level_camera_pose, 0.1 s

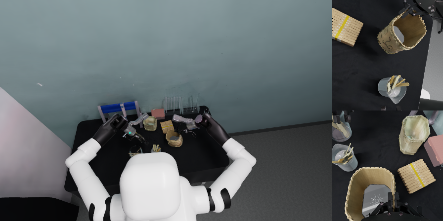R 59 1046 630, -64 74 19, 18 -10 98, 3. L -158 1058 542, 57 82 -11, 48 -43 -76, 21. Camera 1213, -1 79 62, 100 1 0
R515761408436574519518490598003 L461764385557582489548457424021

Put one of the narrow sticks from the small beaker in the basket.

R515761407435574518515490598000 L461766386556582489549456425020
